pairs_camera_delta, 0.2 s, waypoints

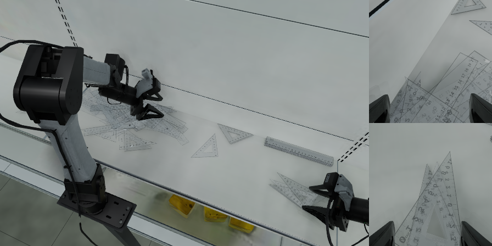R 343 205 692, -70 -3 71, 54 -69 49, 60. L -84 -56 849, 82 27 51, 10 80 -60, 71. Camera 725, 0 -58 -82

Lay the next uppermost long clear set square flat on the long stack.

R: position x=-1 y=+6 z=+5 rotation rx=-0.3 ry=-0.1 rz=+0.1 grip=-4 | L: position x=+0 y=+10 z=+5 rotation rx=-0.5 ry=+0.1 rz=+0.1 grip=+1
